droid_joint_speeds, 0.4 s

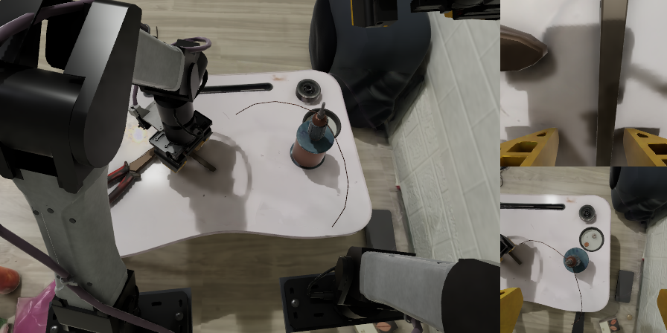R joints -12 76 97 -83 -7 -12, 273 -212 376, 49 3 -87, 3 -100 -1, 94. L joints -18 116 61 -37 0 -66, 302 76 13, -4 1 -100, 74 -67 -3, 44. Camera -28 9 646, 42 -8 -91, -10 -99 4

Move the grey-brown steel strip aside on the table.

[0.00, 0.00, 0.00, 0.00, 0.00, 0.00, 0.00, -0.03, -0.03, 0.03, 0.04, -0.01, 0.00, 0.53]
